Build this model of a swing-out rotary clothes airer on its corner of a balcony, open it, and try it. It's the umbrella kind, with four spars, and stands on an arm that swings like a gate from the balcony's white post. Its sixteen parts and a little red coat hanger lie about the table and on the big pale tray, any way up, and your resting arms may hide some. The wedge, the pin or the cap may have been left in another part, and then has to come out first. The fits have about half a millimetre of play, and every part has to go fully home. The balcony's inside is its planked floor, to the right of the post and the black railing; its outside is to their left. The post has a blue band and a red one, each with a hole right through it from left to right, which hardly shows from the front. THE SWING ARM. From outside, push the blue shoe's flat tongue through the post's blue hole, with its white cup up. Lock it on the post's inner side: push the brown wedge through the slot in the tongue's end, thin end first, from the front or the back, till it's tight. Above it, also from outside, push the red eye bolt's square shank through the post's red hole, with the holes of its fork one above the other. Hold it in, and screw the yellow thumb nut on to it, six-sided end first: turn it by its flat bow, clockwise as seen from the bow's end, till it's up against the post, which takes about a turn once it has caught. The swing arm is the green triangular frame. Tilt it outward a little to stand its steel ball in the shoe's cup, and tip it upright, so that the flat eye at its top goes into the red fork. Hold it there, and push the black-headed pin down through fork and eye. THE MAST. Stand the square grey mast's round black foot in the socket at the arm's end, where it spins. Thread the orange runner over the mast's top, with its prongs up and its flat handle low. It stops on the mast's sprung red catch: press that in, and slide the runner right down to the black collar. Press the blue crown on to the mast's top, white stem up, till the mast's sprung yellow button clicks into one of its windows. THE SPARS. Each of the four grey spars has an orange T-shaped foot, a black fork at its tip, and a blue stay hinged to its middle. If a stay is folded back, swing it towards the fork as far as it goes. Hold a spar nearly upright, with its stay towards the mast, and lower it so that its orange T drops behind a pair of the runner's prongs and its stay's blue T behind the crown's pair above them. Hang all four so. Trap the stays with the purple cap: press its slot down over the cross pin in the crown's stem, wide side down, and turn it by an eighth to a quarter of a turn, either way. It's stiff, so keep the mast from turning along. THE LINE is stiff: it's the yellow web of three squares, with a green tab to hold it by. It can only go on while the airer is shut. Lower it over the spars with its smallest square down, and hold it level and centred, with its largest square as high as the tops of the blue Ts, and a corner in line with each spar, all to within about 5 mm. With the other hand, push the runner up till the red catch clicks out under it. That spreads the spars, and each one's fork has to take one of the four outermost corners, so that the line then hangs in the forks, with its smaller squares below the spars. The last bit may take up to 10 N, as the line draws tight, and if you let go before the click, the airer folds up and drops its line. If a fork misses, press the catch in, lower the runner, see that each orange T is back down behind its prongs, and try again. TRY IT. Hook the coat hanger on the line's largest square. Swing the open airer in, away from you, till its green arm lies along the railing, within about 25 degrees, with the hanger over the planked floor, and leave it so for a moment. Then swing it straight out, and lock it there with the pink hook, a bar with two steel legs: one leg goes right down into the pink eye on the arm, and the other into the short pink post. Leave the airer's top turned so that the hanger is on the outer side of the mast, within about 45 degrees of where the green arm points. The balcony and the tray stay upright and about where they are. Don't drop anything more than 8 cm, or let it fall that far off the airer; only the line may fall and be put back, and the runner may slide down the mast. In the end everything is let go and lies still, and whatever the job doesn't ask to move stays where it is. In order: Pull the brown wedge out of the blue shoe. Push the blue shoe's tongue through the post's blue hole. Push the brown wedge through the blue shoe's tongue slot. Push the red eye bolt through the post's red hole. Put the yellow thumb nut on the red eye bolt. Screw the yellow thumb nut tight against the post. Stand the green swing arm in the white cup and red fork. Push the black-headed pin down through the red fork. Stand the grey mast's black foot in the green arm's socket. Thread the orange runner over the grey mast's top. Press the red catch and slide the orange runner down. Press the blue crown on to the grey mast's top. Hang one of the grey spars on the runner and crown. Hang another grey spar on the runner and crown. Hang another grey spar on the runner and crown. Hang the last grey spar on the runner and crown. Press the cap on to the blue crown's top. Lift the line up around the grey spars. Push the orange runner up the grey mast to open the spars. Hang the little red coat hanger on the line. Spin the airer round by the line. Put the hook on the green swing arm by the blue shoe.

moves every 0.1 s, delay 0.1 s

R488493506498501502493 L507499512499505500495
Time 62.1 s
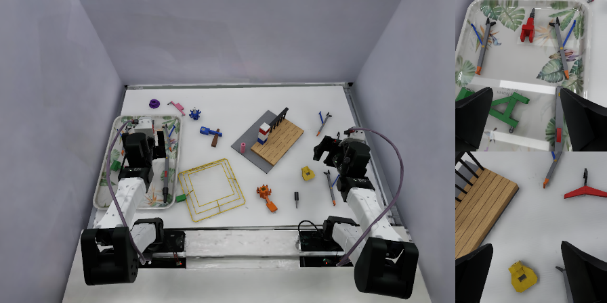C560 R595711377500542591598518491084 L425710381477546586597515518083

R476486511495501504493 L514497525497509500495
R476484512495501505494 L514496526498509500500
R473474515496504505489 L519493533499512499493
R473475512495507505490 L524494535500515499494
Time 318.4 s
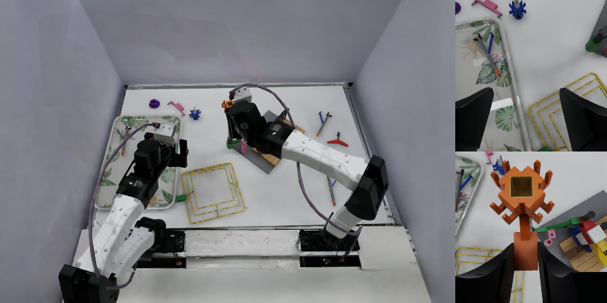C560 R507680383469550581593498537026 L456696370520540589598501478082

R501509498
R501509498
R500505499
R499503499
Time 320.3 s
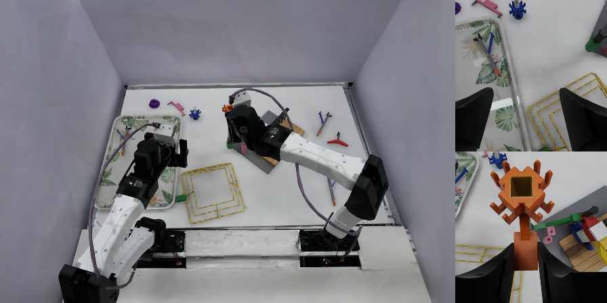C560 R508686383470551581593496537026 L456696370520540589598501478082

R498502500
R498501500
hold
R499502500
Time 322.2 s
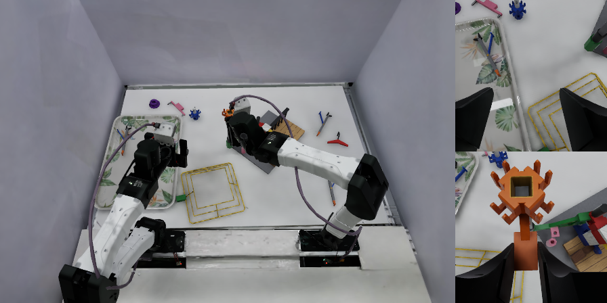C560 R507692384469548582593498537026 L456696370520540589598501478082

R502522497496499497490
R503523496495499496490
R503523495495499495490
R503522494495499495490
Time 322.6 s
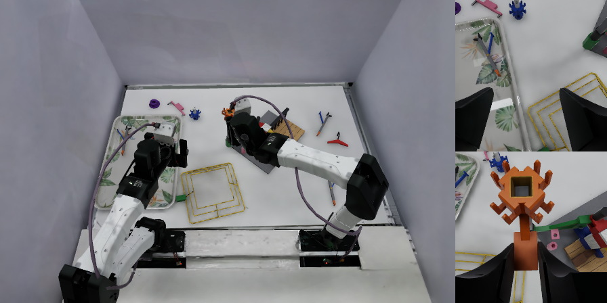C560 R506692385468546583593499537026 L456696370520540589598501478082

R504522494494499495490
R504522494494499495490
R504522494494499495490
R504522493494499495490
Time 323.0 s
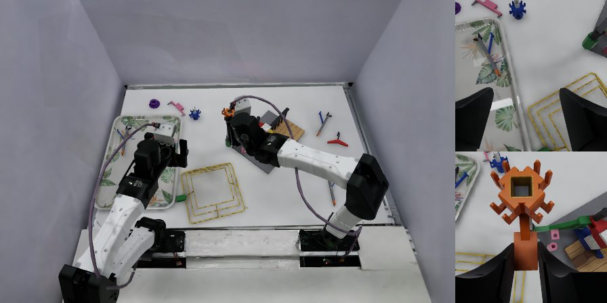C560 R506692385468546583593499537026 L456696370520540589598501478082

R504522493494499495490
R504521493494499495490
R504521493494499495490
R504520493494499495490
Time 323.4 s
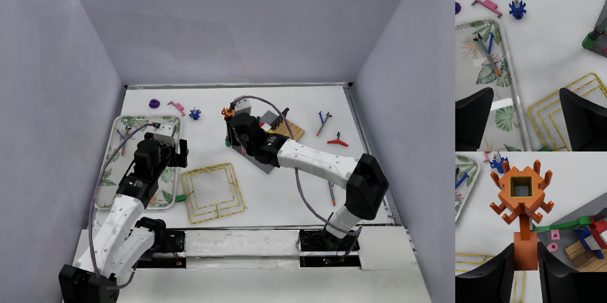C560 R506692385468546583593499537026 L456696370520540589598501478082

R504521494494499495490
R504521494494499495490
R504521493494499495490
R504521493494499495490
R504520493494499495490
R504520493494499495490
R504520493494499495490
R500500500500500500490
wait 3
R500501500500500500516
R500501500500500500516
R500501500500500500515
R498491503
R497480506505501504500
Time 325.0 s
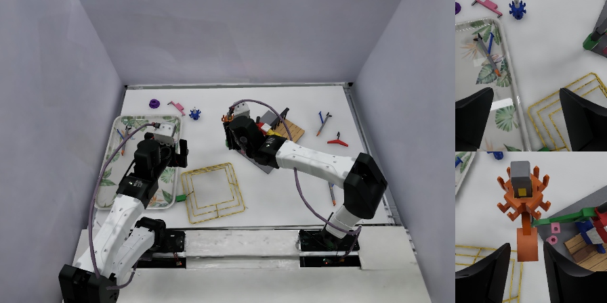C560 R507698383468551580592497538041 L456696370520540589598501478082

R497478506505502505500
R497479506505502505500
R496479506505501505500
R497479506505501505500
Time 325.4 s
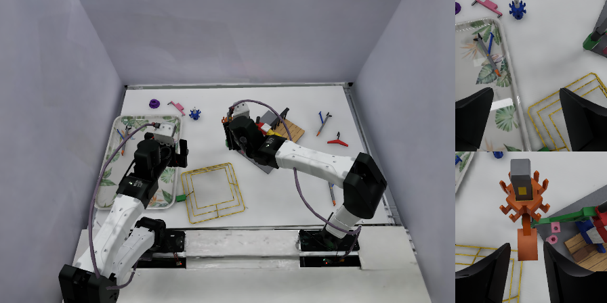C560 R507698384468551580592497538041 L456696370520540589598501478082

R497481505504501504500
R499485503503501503500
R500490502
R501495500
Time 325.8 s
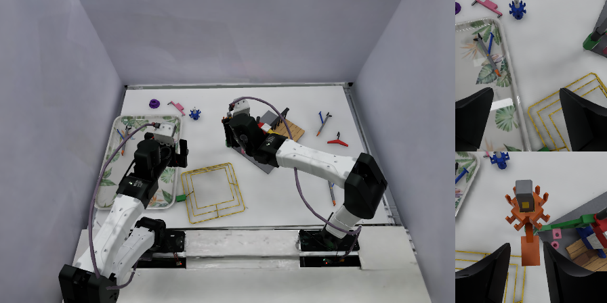C560 R506694385467547582593499538041 L456696370520540589598501478082

hold
R501502499
R500502499
R500503499
R500503499
R501502500
R501502500
R500502499
R500502499
R500502499
R503491490500500501500 L511502506503507498494
R506479481501499502500 L521505511506513496494
